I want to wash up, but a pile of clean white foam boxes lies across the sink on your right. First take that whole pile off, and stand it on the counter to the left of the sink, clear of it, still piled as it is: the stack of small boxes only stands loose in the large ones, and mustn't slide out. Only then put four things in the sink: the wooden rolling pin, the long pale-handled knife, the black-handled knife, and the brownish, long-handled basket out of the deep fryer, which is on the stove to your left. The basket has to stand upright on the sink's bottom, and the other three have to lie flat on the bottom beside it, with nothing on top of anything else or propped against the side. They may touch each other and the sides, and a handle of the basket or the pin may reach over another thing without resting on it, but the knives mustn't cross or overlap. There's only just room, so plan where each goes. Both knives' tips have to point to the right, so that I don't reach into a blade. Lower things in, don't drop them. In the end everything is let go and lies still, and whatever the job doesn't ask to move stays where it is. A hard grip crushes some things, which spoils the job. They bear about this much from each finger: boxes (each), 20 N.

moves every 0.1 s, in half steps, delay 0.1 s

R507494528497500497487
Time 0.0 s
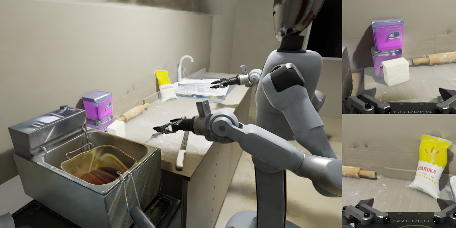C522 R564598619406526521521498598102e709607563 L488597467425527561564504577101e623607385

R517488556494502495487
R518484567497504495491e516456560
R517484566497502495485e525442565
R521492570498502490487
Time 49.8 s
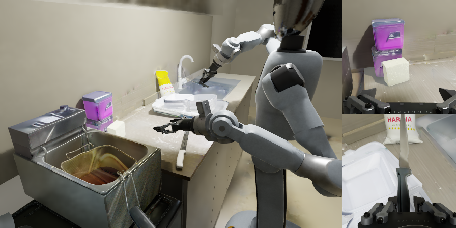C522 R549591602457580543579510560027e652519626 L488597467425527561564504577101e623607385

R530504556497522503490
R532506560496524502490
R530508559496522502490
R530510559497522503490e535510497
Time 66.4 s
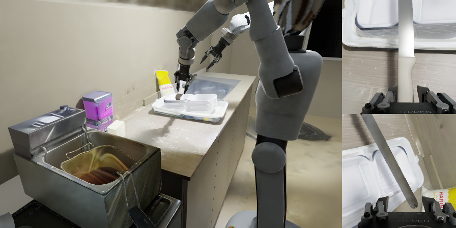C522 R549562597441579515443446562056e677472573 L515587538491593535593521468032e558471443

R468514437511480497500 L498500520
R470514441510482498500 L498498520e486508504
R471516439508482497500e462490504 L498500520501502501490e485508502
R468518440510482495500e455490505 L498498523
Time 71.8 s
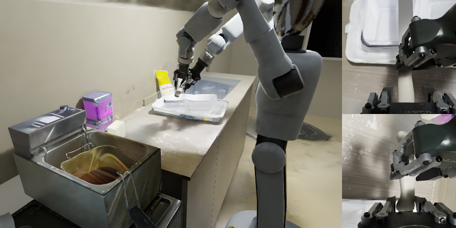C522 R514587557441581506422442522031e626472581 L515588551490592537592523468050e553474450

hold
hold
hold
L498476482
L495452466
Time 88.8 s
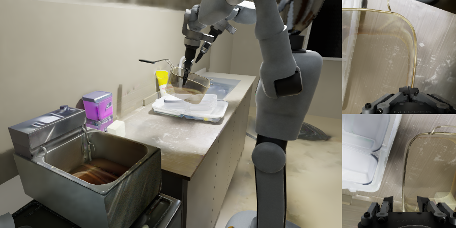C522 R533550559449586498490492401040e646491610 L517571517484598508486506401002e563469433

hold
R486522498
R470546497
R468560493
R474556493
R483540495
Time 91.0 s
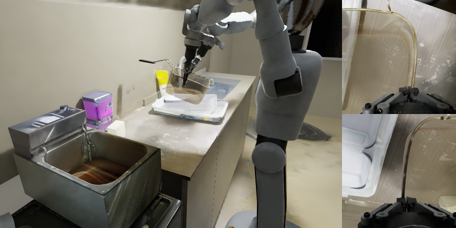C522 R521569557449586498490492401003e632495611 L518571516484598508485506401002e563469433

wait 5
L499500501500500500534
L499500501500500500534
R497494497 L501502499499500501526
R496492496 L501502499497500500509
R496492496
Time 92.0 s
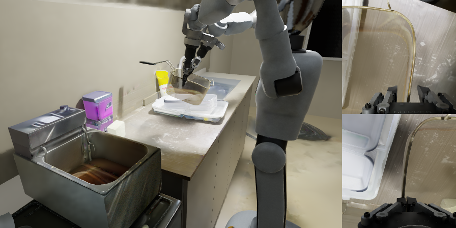C522 R522570558450587499490493401003e632495611 L517571517484598509486506401034e563469433

R497494497
R499496499 L501504499
hold
L502474489
L502444477
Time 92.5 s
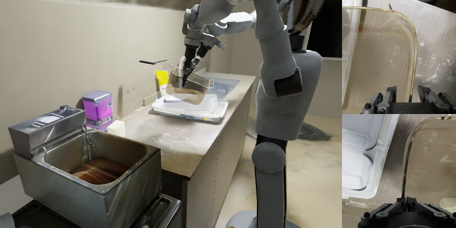C522 R521570558450586498490492401003e632495611 L518570516484599507485505401035e563469433

L496440483
L493442481504500501507
L496438472503500500507
L494444476501498501505
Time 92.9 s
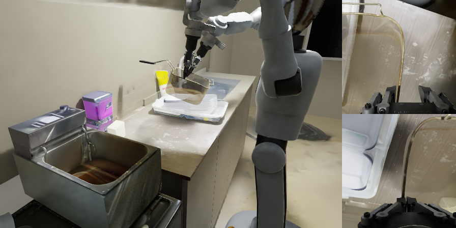C522 R521569558449586498490492401003e632495611 L518559511485599507485505401039e567469427

R517498526500510500499 L490452469501498501529
R534496549499518499499 L486454458501500501528
R539500556499520499499 L485456460503498500518e525498472
R540500554497520497499 L486458461501498499536e527498479
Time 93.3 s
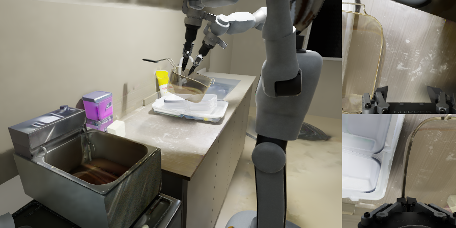C522 R524568562449586501484492402003e636496612 L516550505484598507485505401065e569469421

R544500558498522496499 L480456453500498503533
R539500556500520497499 L482458457501500501522
R540500554498520496499 L492478476503500500506
R544502558497522497499 L495492493
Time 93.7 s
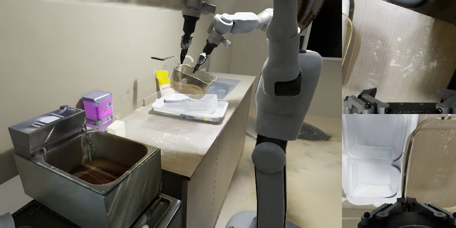C522 R533568575452587508467491406003e646498615 L514542496484598508485505401100e573469416

R539500556499520499499 Le513494506
R541500553498520496499 Le513492509
R543500557498522496499
R540500554497520497499
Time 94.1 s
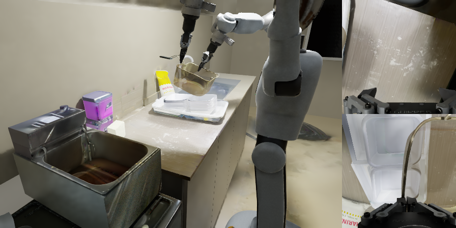C522 R541567587455588515453491412003e655501616 L513541496484598509485506401101e575469416

R540500552497520497499e544502496
R543500557498522496499e545498492
R540498554500520497499
R539502556497520497499
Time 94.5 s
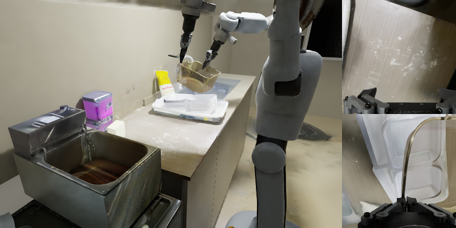C522 R549566598459589520441490420003e663502616 L513541496484598509485506401101e575469416

R539504559497522497499
R534504558497520497499e535494488
R533504556497520497499e533486481
R536504564498524496499
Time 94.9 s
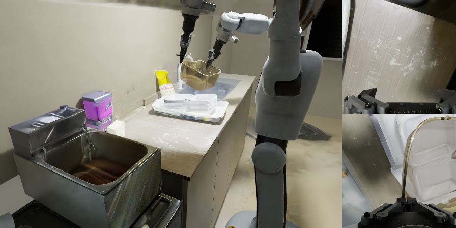C522 R556567609463590524429490430003e670505616 L513541495484598509485506401101e575469416

R533506559497522497499
R528510559496522499499
R528512565497524497499e519482482
R528514562497522497499e515468474
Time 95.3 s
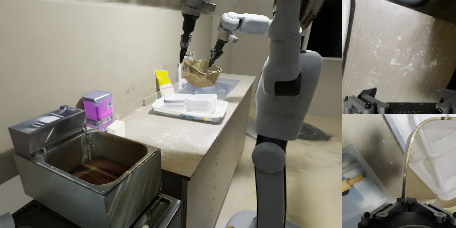C522 R562568622469591527419489442003e674506615 L513541495484598509485506401101e575469416

R526512564497522497499 Le506496508
R524516567497524497499 Le506496508
R522516562497522497499e499480486
R519522563494522498499e493470483
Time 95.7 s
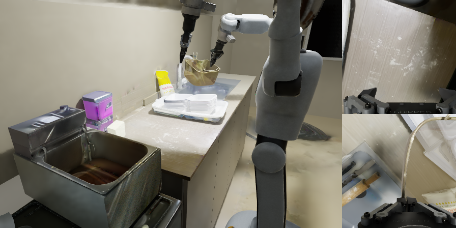C522 R567570634474592530411489457003e676503613 L513541496484598509485506401101e576469417

R520522568496524496499
R518522564497522497499
R515526561496522499499
R511528566494524498499e473478494
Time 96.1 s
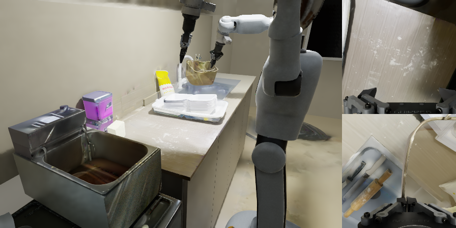C522 R570574647480593531405489471003e673499611 L513541495484598509485506401101e576469417

R512528562494522498499e468472491
R515526564497522497499
R512528567496524499499
R512528562494522498499
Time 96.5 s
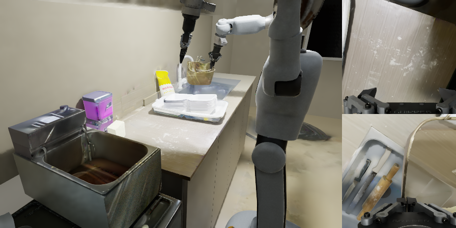C522 R571578658484594531402488485003e669497611 L513541495484598509485506401101e576468417

R509528562494522498499
R510530567497522497499e454496507
R509526562497520497499e456496504
R508528560497522497499
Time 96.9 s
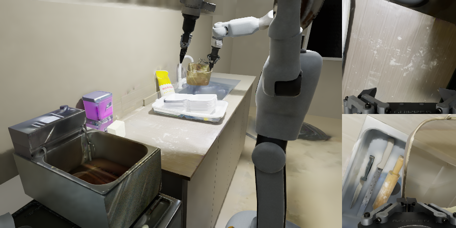C522 R573584673490595529401488503003e661498613 L513541495484598509485506401101e576468417

R504534565496522499499
R502534558496520499499
R495536554496518499499
R486542555496518499499
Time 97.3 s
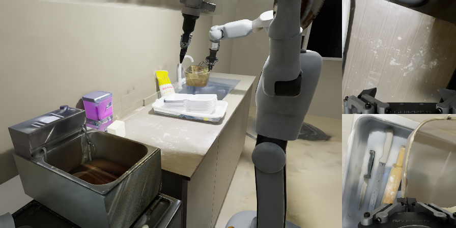C522 R573591684494596527402489519003e651500616 L513541495484598509485506401101e576468417

R489542552496516499499
R484546545497512500499
R475548540497510500499
R475546531497508500499
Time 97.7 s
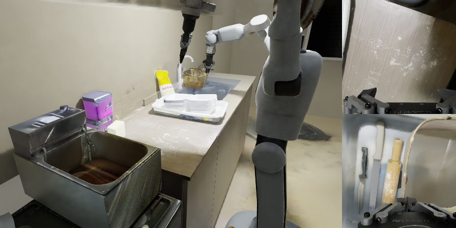C522 R570599694496597525405489529003e640506619 L513541495484598509485506401101e576468417

R487528521
R488524516499504499499
R485524514499504499499
R487526512499504499499
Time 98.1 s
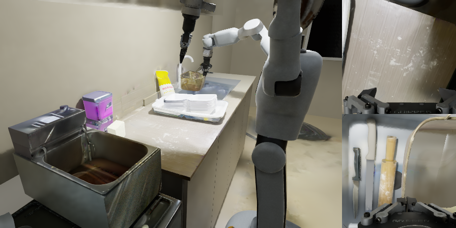C522 R567606699497597524406489534003e632511621 L513541495484598509485506401101e576468417

R489520512
R492516509499502499499
R492514506
R493514505499502499499
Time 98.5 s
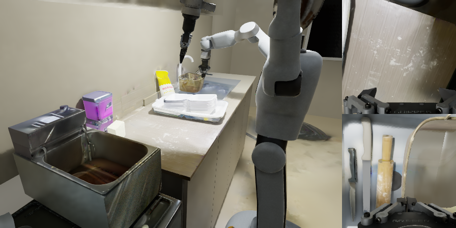C522 R564609701498597524407489536003e627515622 L513541495484598509485506401101e576468417

R493514505
R495512506
R496510504500502500499
R499506501
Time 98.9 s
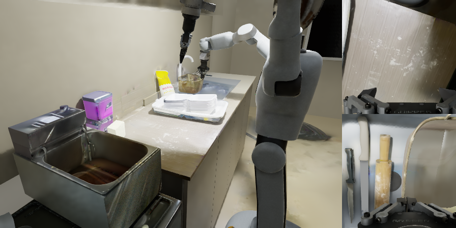C522 R563611702498597523408489537003e625517622 L513541495484598509485506401101e576468417

R499504499
hold
hold
hold
hold
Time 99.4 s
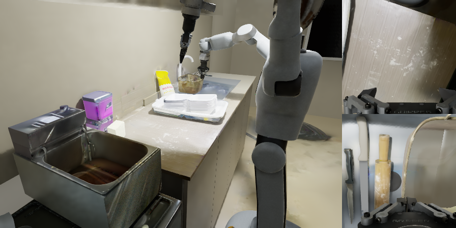C522 R563612702498597523408489538003e624518622 L513541495484598509485506401101e576468417

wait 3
R501526501
R503550500499498501499
R507564498
R510566498
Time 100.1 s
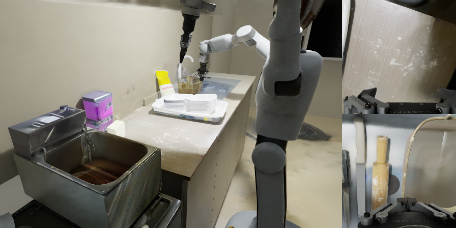C522 R562618702497597523408488537003e623520623 L513541495484598509485506401101e576468417

R508564500
R507564498
R506564500
R504560501
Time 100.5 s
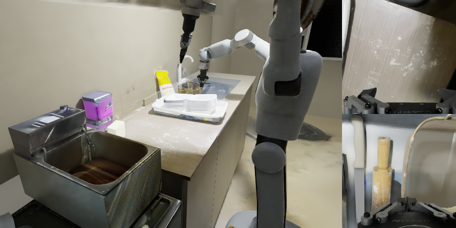C522 R563631702497597523408489537003e622525624 L513541495484598509485506401101e576468417

R504536501
R500530500
R496530502
R501534499
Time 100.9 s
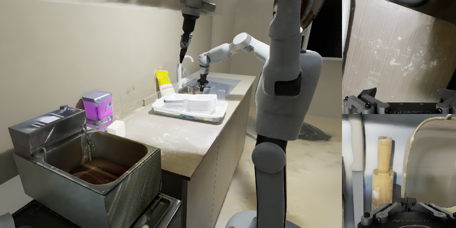C522 R563639702497597523408489537003e620529624 L513541495484598509485506401101e576468417

R503522500
R500516500
R499514501
R499516499
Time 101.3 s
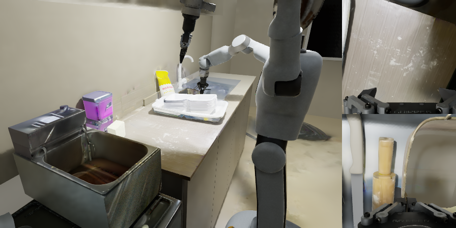C522 R563644702498597523408489537003e619532625 L513541495484598509485506401101e576468417

R500514500
R499510501
R499510501
R497512500
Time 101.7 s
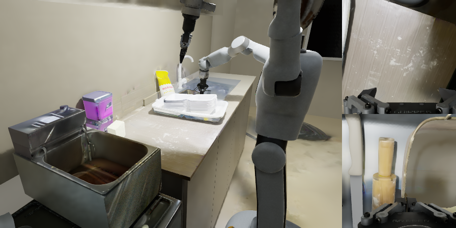C522 R563646702498597523408489537003e618534625 L513541495484598509485506401101e576468417

R499510499
hold
hold
hold
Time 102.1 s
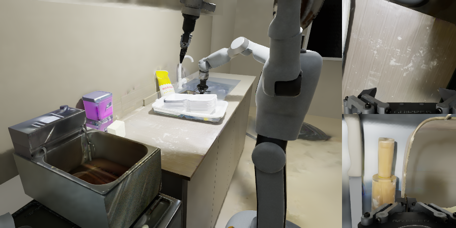C522 R563648702498597523408489537003e618535625 L513541495484598509485506401101e576468417

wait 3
R500500500500500500529
R500500500500500500529
R501500499499500499521
R503502497499500499506
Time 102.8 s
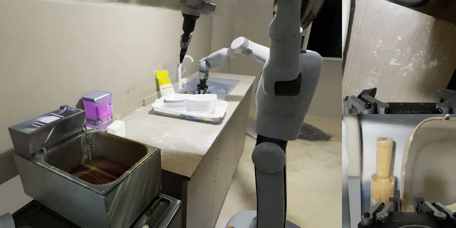C522 R563648703497597523408489537027e618535625 L513541495484598509485506401101e576468417

R504502498
R504504498
hold
R504472493
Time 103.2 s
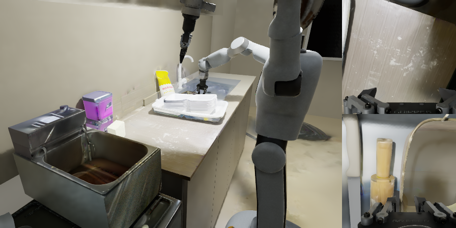C522 R563648702497597522408489537030e618534625 L513541495484598509485506401101e576468417

R505442486
R502422486501500501506
R506422487500500500506
R512416487500500500523
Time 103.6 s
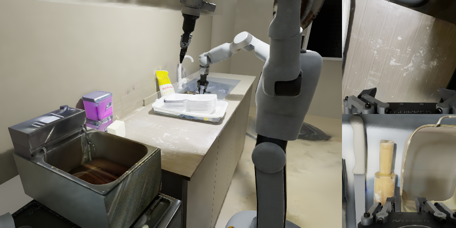C522 R563637700498597523408489537033e622526624 L513541495484598509485506401101e576468417

R515408489500500500520
R519404488499500501536
R522404490500500503527
R524402492501500501540
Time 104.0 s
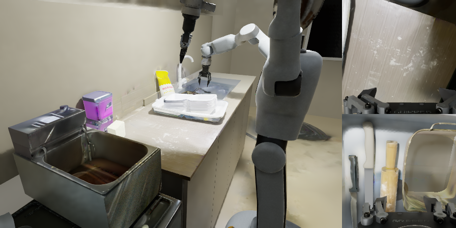C522 R567618697498597522408489537068e630516623 L513541495484598509485506401101e576468417

R522402490500500500528
R510442495500500500517
R503482500501502501505
R504502498
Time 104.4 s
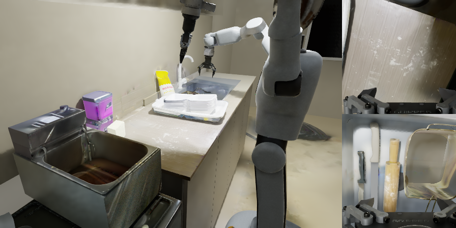C522 R570603696498597523408489537102e636509621 L513541495484598509485506401101e576468417

hold
hold
hold
hold
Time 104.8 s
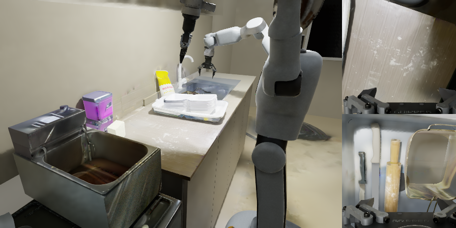C522 R570603695498597523408489537102e637509621 L513541495484598509485506401101e576468417

hold
hold
hold
hold
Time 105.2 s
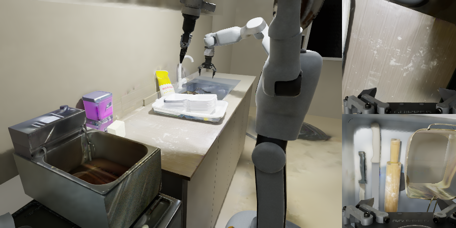C522 R570603696498597523408489537102e637509621 L513541495484598509485506401101e576468417

hold
hold
hold
hold
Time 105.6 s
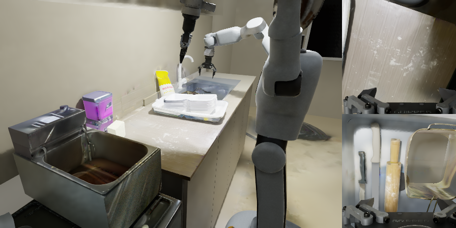C522 R570603696498597523408489537102e637509621 L513541495484598509485506401101e576468417

hold
hold
hold
hold
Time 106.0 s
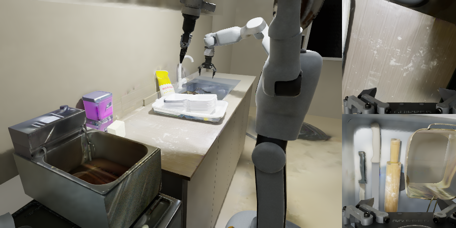C522 R570603696498597523408489538102e637509621 L513541495484598509485506401101e576468417

done
